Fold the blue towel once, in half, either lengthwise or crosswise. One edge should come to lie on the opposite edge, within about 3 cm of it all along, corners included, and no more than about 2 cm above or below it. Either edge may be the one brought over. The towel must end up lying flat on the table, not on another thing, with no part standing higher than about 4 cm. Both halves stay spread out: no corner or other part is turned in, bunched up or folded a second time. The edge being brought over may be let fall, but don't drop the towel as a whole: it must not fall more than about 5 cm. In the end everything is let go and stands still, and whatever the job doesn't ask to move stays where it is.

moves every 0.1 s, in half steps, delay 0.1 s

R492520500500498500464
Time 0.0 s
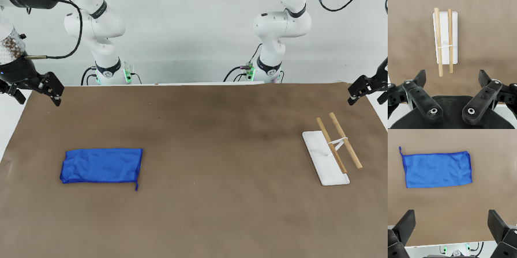C555 R403625357498600505400498502089e398577471 L629635373498600506400499493089e606576486

R484540499500496502464
R474566499498494502466
R466584500498492504483
R464578504496490504500
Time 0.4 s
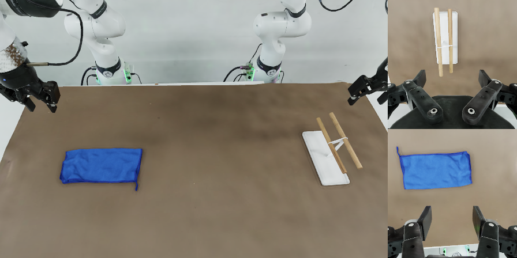C555 R401632356497600506400497502054e398577471 L629635373498600506400499493089e606576486

R464578510496490506500
R463576514496490506500
R463580518494488506500
R469558519496490504500
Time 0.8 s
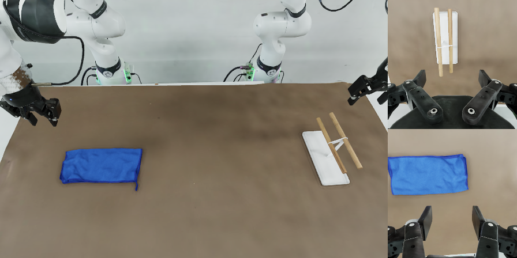C555 R396646355495600505400495499054e397577471 L629635373498600506400499493089e606576486

R469560519496490504500
R469564519494488504500
R467574515494488506500
R473560517494490504500
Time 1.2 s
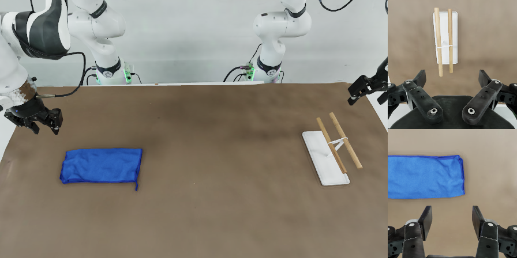C555 R393655355494600504400494497054e397576472 L629635373498600506400499493089e606576486

R473562517496490504500
R471564515496488504500
R467574513494488506500
R473560511496490506500
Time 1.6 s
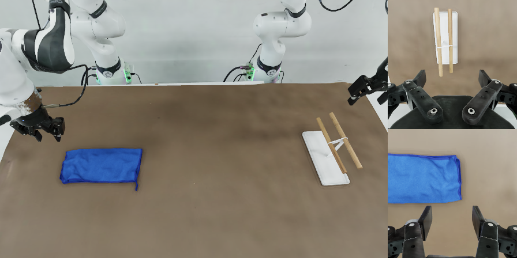C555 R389668356493600503401493493054e396576472 L629635373498600506400499493089e606576486

R476566509496490506500
R478572505496488504500
R474584501496488504500
R476570501498488504500
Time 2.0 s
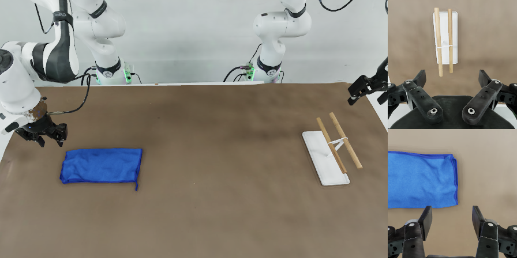C555 R386678357491600501401491490054e396577471 L629635373498600506400499493089e606576486

R476574499498490504500
R478578497496488506500
R478588495496488506500
R482572497498490504500
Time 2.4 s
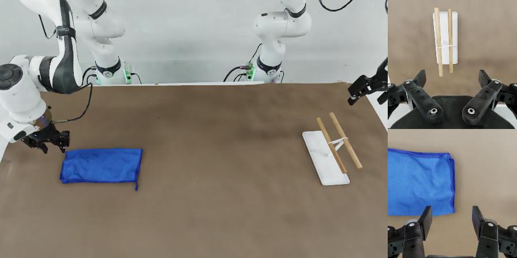C555 R384688358490599500401490487054e396578469 L629635373498600506400499493089e606576486

R484576497498490504500
R484572495498490504500
R486570495496488504500
R488566495498490504500
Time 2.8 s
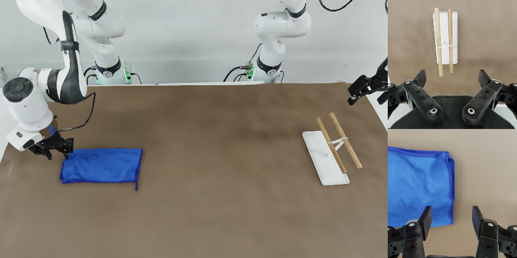C555 R383700358488599499402488485054e395579464 L629635373498600506400499493089e606576486

R490556496498490504500
R490546496498492504500
R492532494498492504500
R492526496498494502500
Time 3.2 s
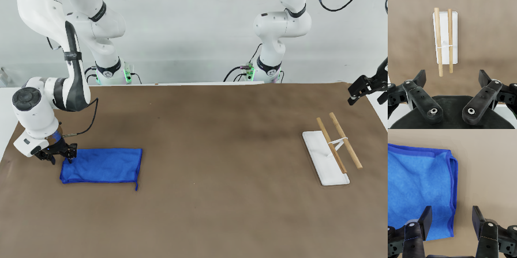C555 R382709358487599499402487482054e395581460 L629635373498600506400499493089e606576486

R492522496498494502500
R492522496
R492522496
R492522496
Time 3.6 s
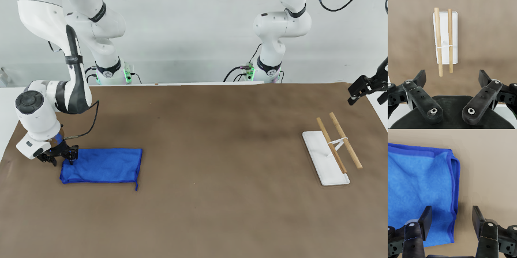C555 R382711358487599499403487482054e395582459 L629635373498600506400499493089e606576486

R494522496
R494518496
R494512496
R492508496
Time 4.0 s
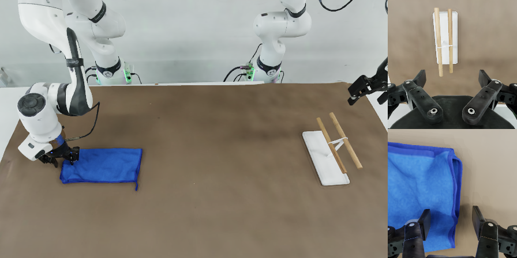C555 R382713358487599499403487481054e395583458 L629635373498600506400499493089e606576486

R492506496
R492506496
R492506496
R492506496
R494506496
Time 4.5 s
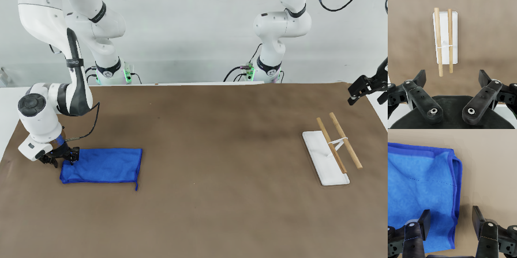C555 R382713358487599498403487481054e395583457 L629635373498600506400499493089e606576486

R494506498
R496506500
R496506500
R496506500
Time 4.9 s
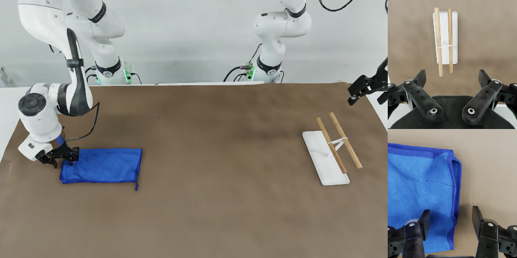C555 R381713357486599497403486480054e395583457 L629635373498600506400499493089e606576486

R496506500
R496506500
R496506500
R496506500
R498506500
R498504500
R498504500
R498504500
R498504500500502500460
R498504500500502500460
R498504502500502500460
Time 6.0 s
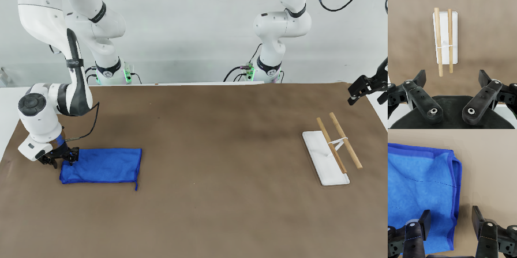C555 R381713357486599497403486479045e395583457 L629635373498600506400499493089e606576486

R496508504502502500464
R500510506502502500480
R506508506502500500487
R508506506502500500492
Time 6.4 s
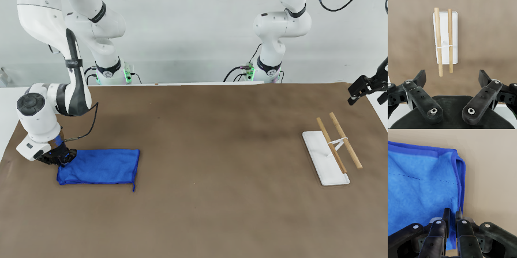C555 R380713356486599496403485480009e395583457 L629635373498600506400499493089e606576486

R508506506502502500492
R508506506502502500492
R508504506
R508504506
R508504506
R508504506
R508504506
R508504506
R508504506
R508504506
R508504506
R508504506
R508504506
R508504506
R508504506
R508504506
R508504506
R508504506
R508504506
R510488506504502502492
R510470506506502504492
R516440507508502510492
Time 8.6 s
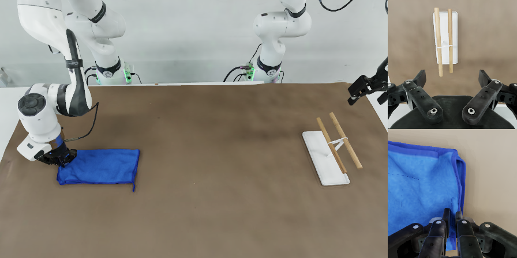C555 R380713357485599497403484480009e396583457 L629635373498600506400499493089e606576486

R522410505511504515492
R536376500511506519492
R546346494509506522492
R564336493507508522492
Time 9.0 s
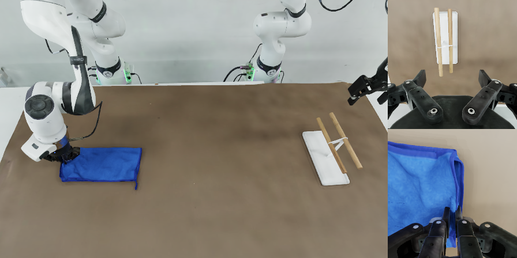C555 R384705358476597506405478480009e398582459 L629635373498600506400499493089e606576486

R576338493505510522492
R590356496503512522492
R598374494501512524492
R598400494501512522492
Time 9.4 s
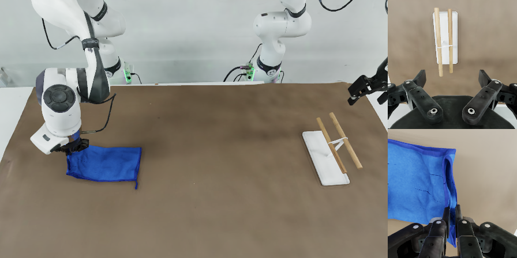C555 R396690359466593511407468482009e402581461 L629635373498600506400499493089e606576486

R596422492499512520492
R585440488499512516492
R583458486499512516492
R585470484499512516492
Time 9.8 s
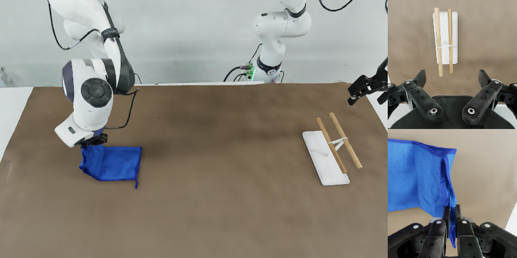C555 R411681361457589513410459487009e407582460 L629635373498600506400499493089e606576486

R583474484497510514492
R587484484497510514492
R589492484495510516492
R583494486495510516492
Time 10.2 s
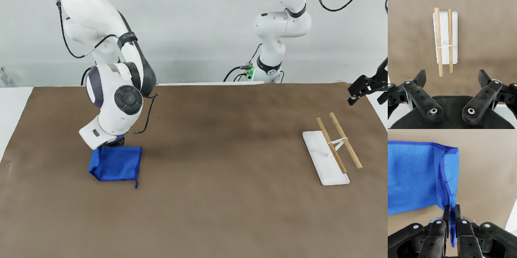C555 R423682361451586516413452492009e413586455 L629635373498600506400499493089e606576486

R583506486493510516492
R581514484493510514492
R575516483491510514492
R569528483491508514492
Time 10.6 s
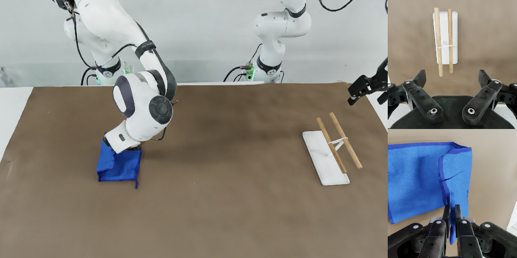C555 R435688361444582516417444497009e420592450 L629635373498600506400499493089e606576486

R565540483491508514492
R555546480491508512492
R537528482494506508492
R529514479496504508492
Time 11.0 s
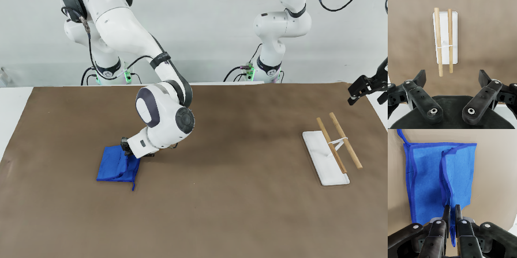C555 R444697362439578515422438502009e427599445 L629635373498600506400499493089e606576486

R525500481496504506492
R521500483496504506492
R521498485496502506492
R519494485496502504492
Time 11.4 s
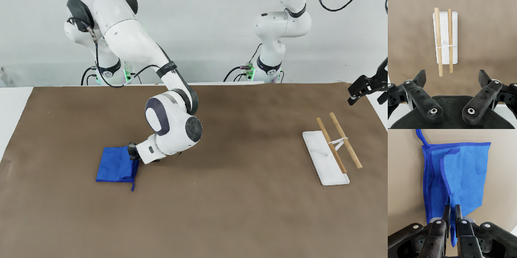C555 R448704361436576515424435503009e430604442 L629635373498600506400499493089e606576486

R517488487498502504492
R513484487
R511482484498502504492
R513484485
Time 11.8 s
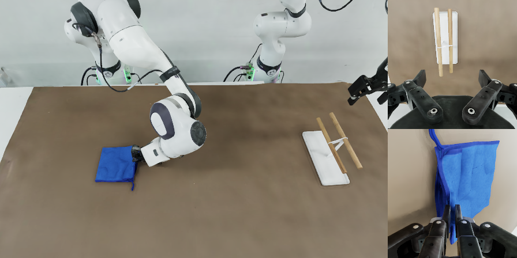C555 R449707361435574515425433503009e432607441 L629635373498600506400499493089e606576486

R513488485
R513486485498500500523
R513484485498500500523
R513484485498500498523
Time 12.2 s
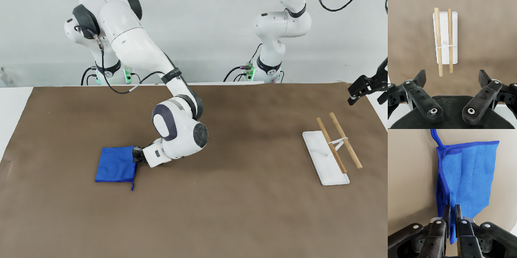C555 R449708361433573515427432503014e433609440 L629635373498600506400499493089e606576486

R511480484496502498511
R511474482
R511470482
R511468482
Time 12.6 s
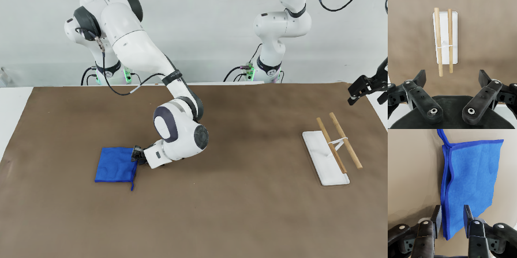C555 R449710362433572515427431503031e434610440 L629635373498600506400499493089e606576486

R509468482
R509468484
R509470484
R509472488
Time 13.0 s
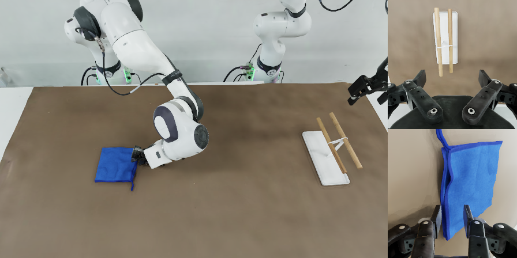C555 R450709361433573515427432504031e434610440 L629635373498600506400499493089e606576486

R506476492
R506478494
R506478494
R504480496
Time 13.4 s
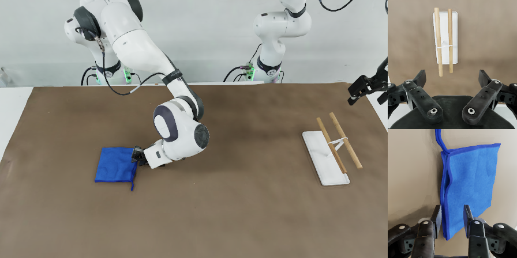C555 R450708359433573514427432505031e434610440 L629635373498600506400499493089e606576486

R502484500
R500488502
R500488504
R500490504
R500490504
R500490504
R500490504
R500490504
R500490504
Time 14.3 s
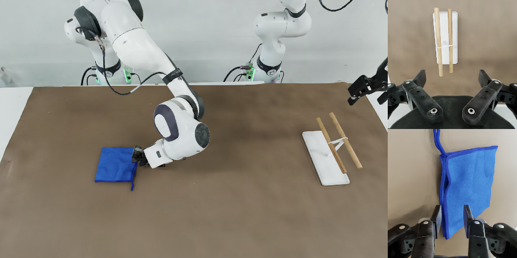C555 R451707359433573513427432505031e434610440 L629635373498600506400499493089e606576486

R500492504
R500496504
R500496504
R500496504
R500496504
R500498504
R500498504
R500498504
R500498504
R502498504
R502498504
R512482505502498494500
R524466505502496490500
R529438519503494484500
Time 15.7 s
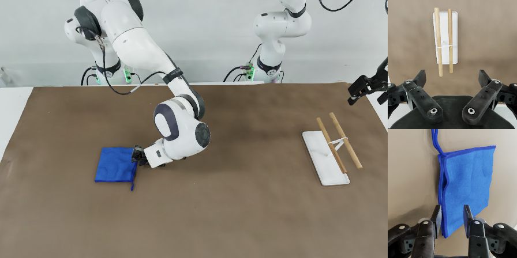C555 R451705359434574513426433505031e434608441 L629635373498600506400499493089e606576486

R533416531501492478500
R513408567501490474500
R492410598499488472500
R471432613499488472500
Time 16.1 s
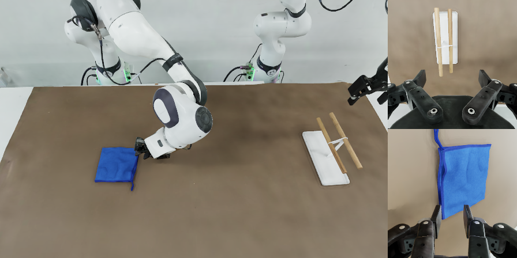C555 R456694362440579512421439503031e431602446 L629635373498600506400499493089e606576486

R459452618499488472500
R453470612499488474500
R453482608497490474500
R455488606497490474500
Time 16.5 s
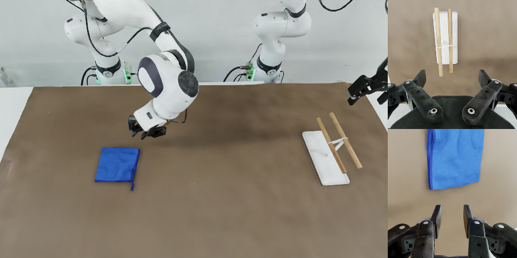C555 R452684377450586509413450498031e420585462 L629635373498600506400499493089e606576486

R457490602497490476500
R459490600497490476500
R462490592495490478500
R466492583495490480500
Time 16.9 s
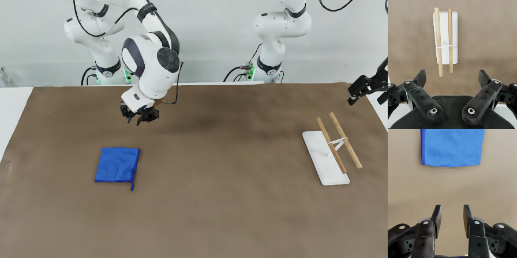C555 R446682390459591508409459495031e410577476 L629635373498600506400499493089e606576486

R471494571495492482500
R480498553495494486500
R484500543495494488500
R486502535497494488500
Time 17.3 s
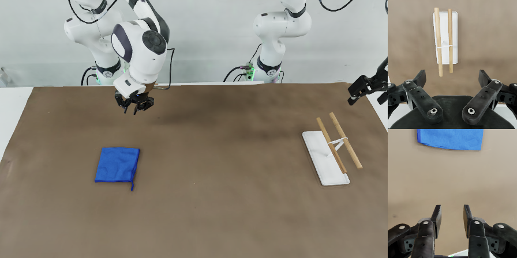C555 R443680398464593506407464493031e405573486 L629635373498600506400499493089e606576486

R489504530496494490500
R489504526496496490500
R489502524496496490500
R489502524496496490500
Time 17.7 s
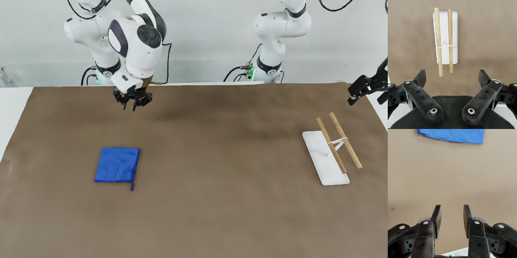C555 R442680402466594506406467492031e402573491 L629635373498600506400499493089e606576486

R489500524496496490500
R489500520494498492500
R491500514494498494500
R494502510494498494500
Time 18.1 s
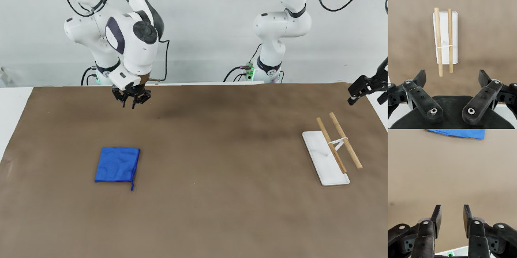C555 R441679405468595506405469491031e400572494 L629635373498600506400499493089e606576486

R496504506496498494500
R498504504496498494500
R498504504496498496500
R498504502496498496500
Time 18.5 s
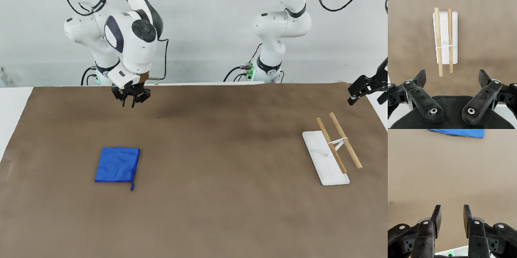C555 R441679405469595505405469491031e399572495 L629635373498600506400499493089e606576486

R498504502496498496500
R498504502496498496500
R498504502496498496500
R498504502496498496500
R496502504
R498500506
R500498506
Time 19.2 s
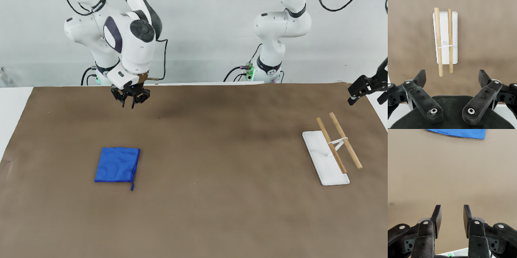C555 R440680405470595504405471491031e399572496 L629635373498600506400499493089e606576486

R502498504
hold
hold
hold
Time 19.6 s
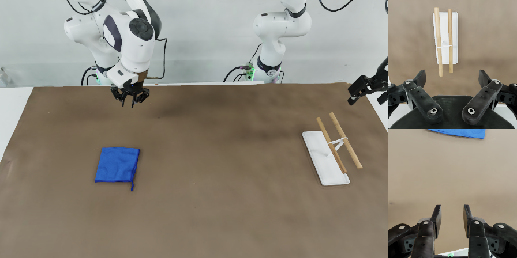C555 R440680406470595504405471491031e399572497 L629635373498600506400499493089e606576486

hold
hold
hold
hold
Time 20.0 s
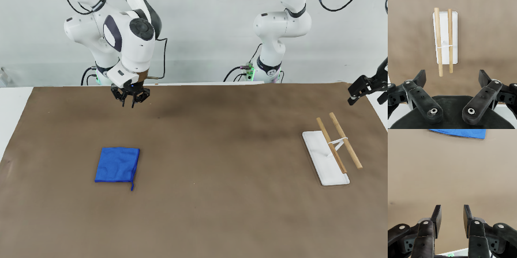C555 R440680406470595504405471491031e399572497 L629635373498600506400499493089e606576486

hold
hold
hold
hold
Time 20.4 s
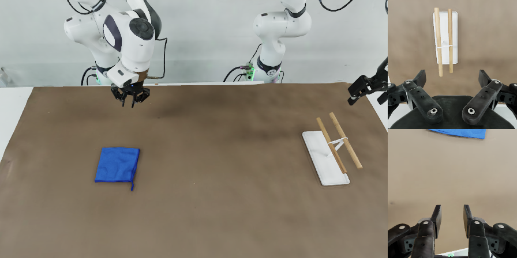C555 R440680406470595503405471491031e399572497 L629635373498600506400499493089e606576486

hold
hold
hold
hold
